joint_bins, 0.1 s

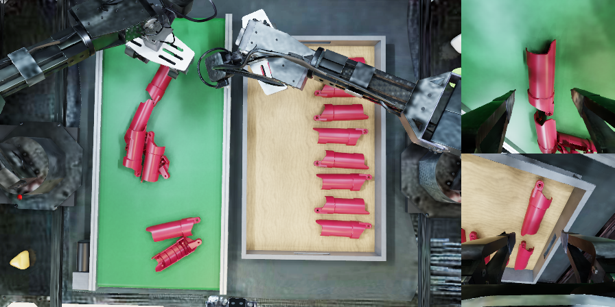R joints -25 28 -18 -12 88 -40, 229 -69 115, 14 -22 -97, 95 30 6, 58. L joints 39 12 11 -3 72 -25, 219 173 97, -10 6 -99, -46 -89 -1, 56. Camera 10 -1 885, 3 3 -100, 2 -100 -3

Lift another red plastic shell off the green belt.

131 125 131 125 123 120 233 129 135 129 126 124 131 219
